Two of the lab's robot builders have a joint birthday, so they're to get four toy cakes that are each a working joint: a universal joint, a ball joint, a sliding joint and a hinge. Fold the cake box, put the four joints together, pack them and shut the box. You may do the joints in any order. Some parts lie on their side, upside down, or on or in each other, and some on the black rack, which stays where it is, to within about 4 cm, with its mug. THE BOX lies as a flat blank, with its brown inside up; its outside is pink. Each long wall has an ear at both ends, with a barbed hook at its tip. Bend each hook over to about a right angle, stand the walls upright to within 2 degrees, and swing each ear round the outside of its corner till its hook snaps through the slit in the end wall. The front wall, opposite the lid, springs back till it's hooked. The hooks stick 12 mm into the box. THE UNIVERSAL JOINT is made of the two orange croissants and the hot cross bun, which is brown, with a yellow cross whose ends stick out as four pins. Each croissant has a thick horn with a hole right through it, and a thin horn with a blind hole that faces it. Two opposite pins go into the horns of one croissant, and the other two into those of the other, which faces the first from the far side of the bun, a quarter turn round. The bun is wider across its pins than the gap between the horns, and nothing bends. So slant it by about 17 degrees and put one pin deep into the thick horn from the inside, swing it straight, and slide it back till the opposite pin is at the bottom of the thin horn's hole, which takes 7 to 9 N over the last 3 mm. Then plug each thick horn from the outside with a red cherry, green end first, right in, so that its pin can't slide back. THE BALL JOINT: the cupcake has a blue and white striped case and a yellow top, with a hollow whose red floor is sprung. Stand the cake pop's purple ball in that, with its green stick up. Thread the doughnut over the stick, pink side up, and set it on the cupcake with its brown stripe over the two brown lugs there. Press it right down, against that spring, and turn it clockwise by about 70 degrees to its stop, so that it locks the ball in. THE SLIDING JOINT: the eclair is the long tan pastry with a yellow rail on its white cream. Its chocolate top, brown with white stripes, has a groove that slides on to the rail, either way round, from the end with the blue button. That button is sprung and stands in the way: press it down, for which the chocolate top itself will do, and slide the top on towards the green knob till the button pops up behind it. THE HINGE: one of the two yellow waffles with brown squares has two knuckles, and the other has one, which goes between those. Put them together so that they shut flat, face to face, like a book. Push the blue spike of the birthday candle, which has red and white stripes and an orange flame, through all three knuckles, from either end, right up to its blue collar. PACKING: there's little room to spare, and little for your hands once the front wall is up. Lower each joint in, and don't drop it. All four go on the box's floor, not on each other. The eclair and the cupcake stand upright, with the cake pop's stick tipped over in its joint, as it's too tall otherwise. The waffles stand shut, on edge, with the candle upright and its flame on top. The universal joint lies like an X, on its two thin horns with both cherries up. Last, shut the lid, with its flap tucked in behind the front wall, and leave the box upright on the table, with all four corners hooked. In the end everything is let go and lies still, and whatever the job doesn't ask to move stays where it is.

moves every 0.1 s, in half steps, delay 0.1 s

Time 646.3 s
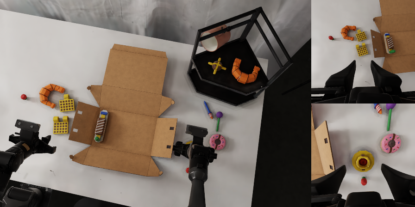C574 R538805291504599516598500480099 L397779301514586549596500473044

R501526510
R501522508
R499520506
R500512504
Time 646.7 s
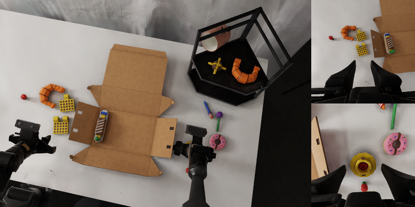C574 R538809292504599516598500480099 L397779301514586549596500473044

R500510504
R501512506
R501516506
R501514506
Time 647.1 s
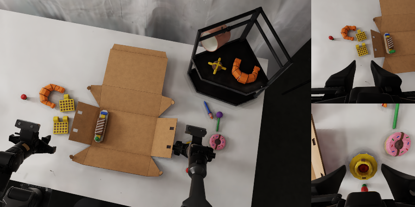C574 R538811292504599517598500480099 L397779301514586549596500473044

R500508504
R500504502
hold
hold
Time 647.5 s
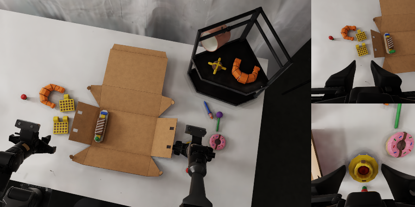C574 R538812293504599517598500480099 L397779301514586549596500473044

hold
R500500502502502500460
R500500502500502500460
R500500502500500500460
